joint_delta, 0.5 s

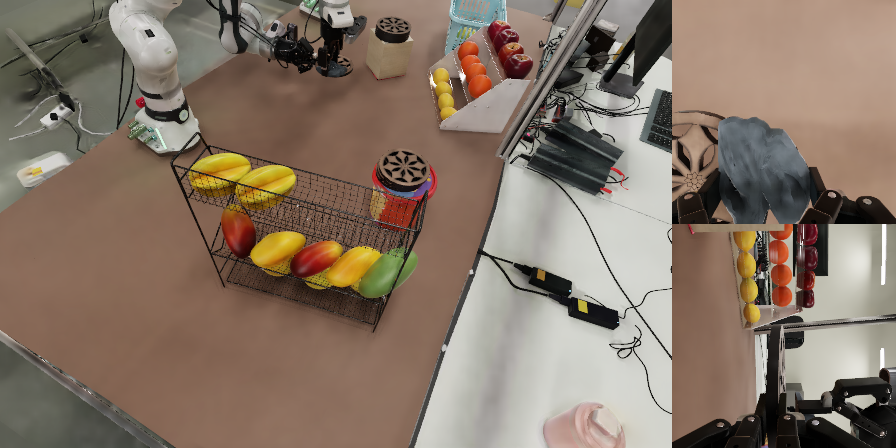R joints 64 37 26 -130 -102 78 72, 266 -57 140, 100 7 0, 0 0 100, 10. L joints -47 43 -23 -76 17 116 -75, 340 -122 172, 0 -1 -100, 7 -100 1, 75. Camera 855 -1143 871, -23 54 -81, 88 47 6

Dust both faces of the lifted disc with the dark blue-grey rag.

R500500500500500500498490 L527462504383498578502460
